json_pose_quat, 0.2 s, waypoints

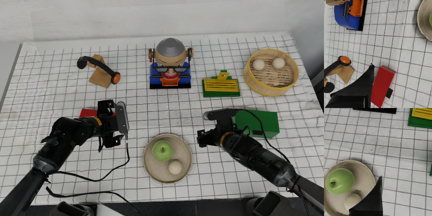R 246 -155 160, 52 15 -84, 18 -98 -6, 79. L 284 161 194, 45 -28 -84, -89 -12 -44, 93. Camera 4 3 857, 44 1 -90, -3 -100 -3
{"right": {"position": [0.246, -0.155, 0.160], "rotation": [0.054, -0.957, -0.076, -0.275], "gripper": 0.079}, "left": {"position": [0.284, 0.161, 0.194], "rotation": [0.056, -0.698, 0.659, -0.273], "gripper": 0.093}}

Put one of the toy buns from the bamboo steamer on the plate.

{"right": {"position": [0.248, -0.153, 0.166], "rotation": [0.063, -0.954, -0.075, -0.283], "gripper": 0.080}}
